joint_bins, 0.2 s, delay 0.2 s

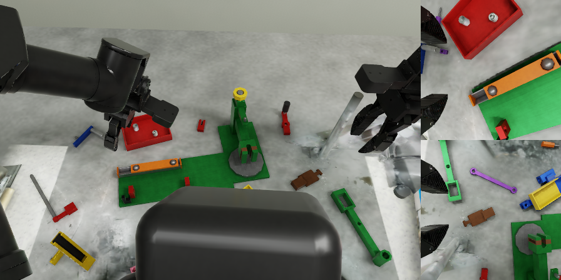R joints -91 -72 84 -106 -15 25 86, 441 -311 211, -4 25 -97, 99 16 0, 44. L joints -124 27 -147 -98 35 36 -51, 511 285 107, 7 29 -96, -97 25 0, 73. Camera -20 18 833, 59 2 -81, 4 -100 0

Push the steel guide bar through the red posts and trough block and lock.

128 128 128 128 128 128 128 109 126 129 126 128 133 134 128 179
